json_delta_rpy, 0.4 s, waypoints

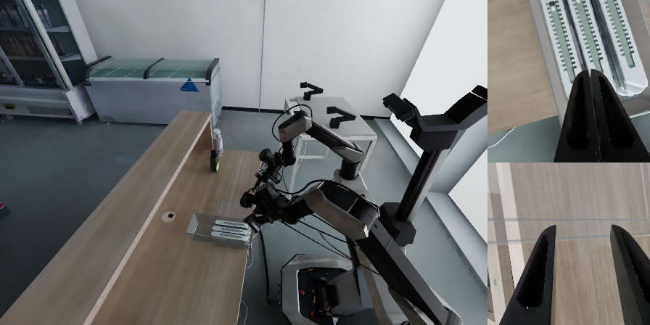R 438 -206 85, 53 65 -55, 80 -18 57, 27. L 467 27 171, 68 -22 -70, -31 -95 0, 0. Camera 422 538 864, 8 -78 -62, -99 -11 0

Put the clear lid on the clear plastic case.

{"right": {"position": {"x": -11.7, "y": -11.3, "z": -34.3}, "rotation": {"roll": -5.6, "pitch": -17.2, "yaw": 18.6}, "grip": 0.25}, "left": {"position": {"x": -0.1, "y": 0.1, "z": -0.2}}}
